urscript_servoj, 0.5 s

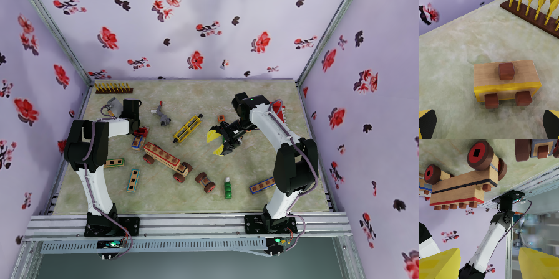R joints 18 101 84 -77 -55 79, 251 -79 187, -30 76 -57, -91 -41 -8, 48. L joints -7 120 67 6 -44 -37, 490 362 37, 57 63 -53, 74 -67 -1, 89. Camera -121 -44 912, 48 -3 -88, -2 -100 2
servoj([0.3132, 1.7652, 1.4575, -1.3490, -0.9568, 1.3726]) # right
rq_move(124) # right
servoj([-0.1182, 2.0964, 1.1767, 0.0983, -0.7650, -0.6374]) # left
rq_move(12) # left

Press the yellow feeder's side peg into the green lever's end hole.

servoj([-0.1202, 2.0992, 1.1994, 0.0910, -0.7874, -0.6485]) # left
rq_move(11) # left
